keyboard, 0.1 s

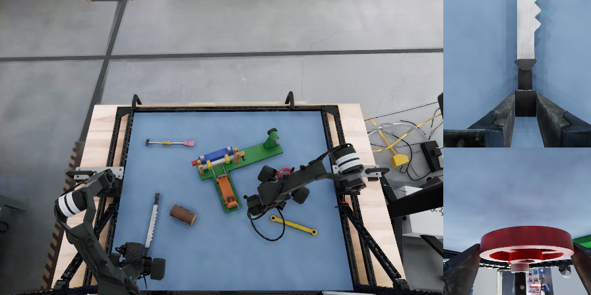R 243 990 328, 38 71 60, -84 0 54, 72. L -284 999 35, 4 92 38, 99 0 -10, 16. Camera 1031, -1 91 42, 100 1 0

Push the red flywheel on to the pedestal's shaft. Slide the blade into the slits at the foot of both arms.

R> r2 x41 L> r4 x16
